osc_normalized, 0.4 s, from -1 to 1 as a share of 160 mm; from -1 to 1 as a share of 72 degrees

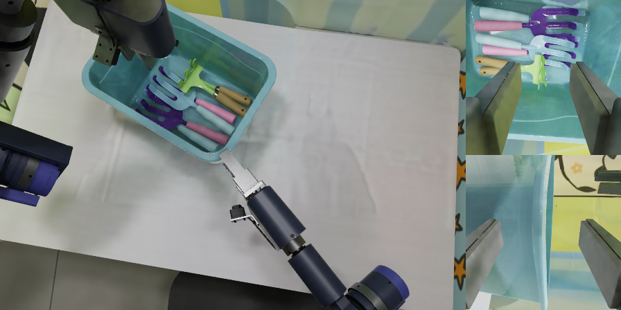R 423 94 180, 77 64 -9, 7 6 100, 50. L 569 239 274, 1 2 -100, 38 93 2, 30. Camera 304 56 780, 21 5 -98, 5 -100 -4

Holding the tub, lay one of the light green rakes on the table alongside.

[0.000, 0.000, 0.000, 0.000, 0.000, 0.000, -0.12, 0.365, -0.198, -0.529, 0.074, -0.038, -0.090, 0.33]
